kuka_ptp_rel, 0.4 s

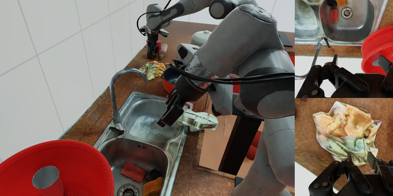R joints -11 36 -9 -88 6 123 -66, 666 -516 143, -2 1 -100, -69 72 2, 40. L joints 1 -63 9 -161 2 127 5, 351 358 393, 48 -3 -88, 0 100 -3, 87. Camera 250 799 793, 26 -75 -60, -94 -33 0

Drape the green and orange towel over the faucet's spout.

R: PTP_REL {A1 -0.29, A2 3.89, A3 0.38, A4 -0.06, A5 0.56, A6 3.95, A7 -0.35}
R: GRIP(39.1)
L: GRIP(87.6)
